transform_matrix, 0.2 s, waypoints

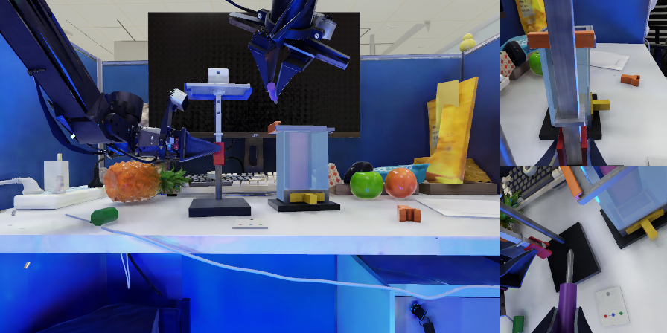R 399 -51 209, 74 15 -66, -23 -86 -46, 11. L 528 55 125, 15 -99 -7, -99 -15 1, 17. Camera -38 -13 99, 100 0 -2, 0 -100 -1
right matrix: 0.635 -0.232 0.737 0.399 -0.488 -0.860 0.150 -0.051 0.598 -0.455 -0.659 0.209; gripper: 0.011
left matrix: 0.024 -0.989 0.146 0.528 -0.072 -0.147 -0.987 0.055 0.997 0.013 -0.074 0.125; gripper: 0.017

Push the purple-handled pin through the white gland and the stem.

right matrix: 0.660 -0.117 0.742 0.411 -0.443 -0.859 0.257 -0.027 0.607 -0.498 -0.619 0.228; gripper: 0.000
left matrix: 0.025 -0.989 0.146 0.528 -0.072 -0.147 -0.987 0.055 0.997 0.014 -0.075 0.125; gripper: 0.002
